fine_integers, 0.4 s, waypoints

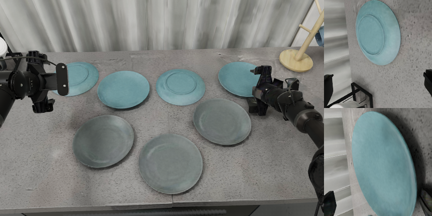R 574 -337 55, 83 6 -55, -55 -2 -84, 98. L 521 308 151, 73 4 -68, -68 -4 -73, 98. Camera 13 -5 657, 62 -2 -78, -3 -100 0
57446,-33725,5475,-16519,15702,-8304,9840,52075,30831,15069,-17735,16779,-7296,9756

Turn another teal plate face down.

58924,-33325,5071,-16579,15680,-8246,9840,52080,30832,15048,-17743,16787,-7291,9832
